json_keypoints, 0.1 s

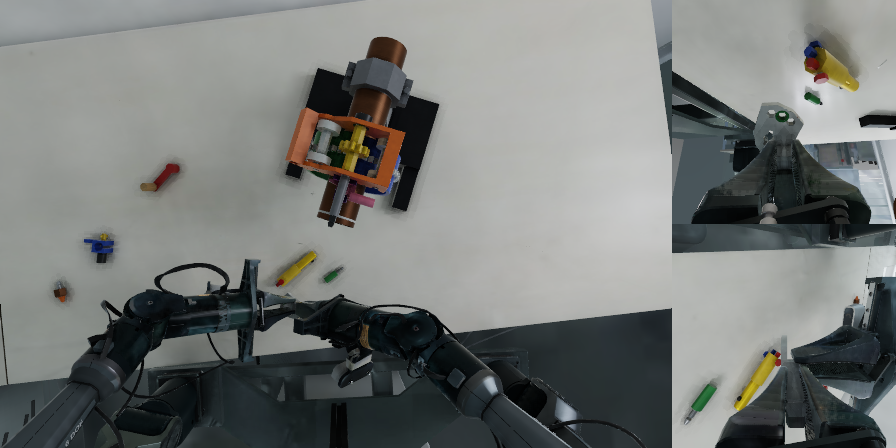R 164 48 103, 9 76 -65, 7 64 76, 12. L 170 84 90, -9 -76 -64, 99 -12 1, 15. Camera 296 -17 696, 2 1 -100, -5 -100 -1
{"right": {"points": [154.0, -42.5, 180.9, 163.2, 38.3, 91.3, 165.4, 58.6, 115.4]}, "left": {"points": [180.6, 175.5, 167.2, 187.8, 81.8, 90.5, 152.7, 86.2, 90.0]}}

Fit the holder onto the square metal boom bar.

{"right": {"points": [154.2, -42.8, 181.1, 163.7, 41.8, 96.0, 165.1, 54.7, 111.3]}, "left": {"points": [180.7, 175.6, 168.1, 193.5, 81.0, 91.6, 146.9, 86.8, 91.1]}}
